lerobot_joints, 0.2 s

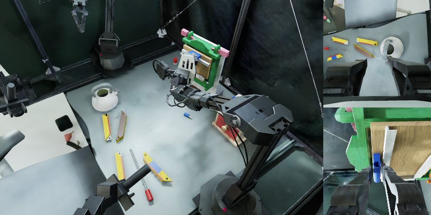R joints -1 2 29 -110 56 38, 182 -11 276, 79 61 -5, -5 -2 -100, 12. L joints -41 -38 10 -1 89 59, -149 296 364, -33 -34 -88, 13 91 -40, 34. Camera -311 -529 794, 35 55 -76, 84 -55 -1
{"right_j1.pos": -1.3, "right_j2.pos": 2.3, "right_j3.pos": 29.1, "right_j4.pos": -110.4, "right_j5.pos": 56.4, "right_j6.pos": 38.0, "right_grip.pos": 19, "left_j1.pos": -40.7, "left_j2.pos": -38.0, "left_j3.pos": 10.1, "left_j4.pos": -1.4, "left_j5.pos": 89.2, "left_j6.pos": 58.9, "left_grip.pos": 54}

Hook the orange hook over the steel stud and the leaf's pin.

{"right_j1.pos": -2.0, "right_j2.pos": 2.7, "right_j3.pos": 29.0, "right_j4.pos": -110.4, "right_j5.pos": 56.4, "right_j6.pos": 38.0, "right_grip.pos": 0, "left_j1.pos": -38.7, "left_j2.pos": -37.3, "left_j3.pos": 11.2, "left_j4.pos": -1.2, "left_j5.pos": 88.3, "left_j6.pos": 58.3, "left_grip.pos": 56}
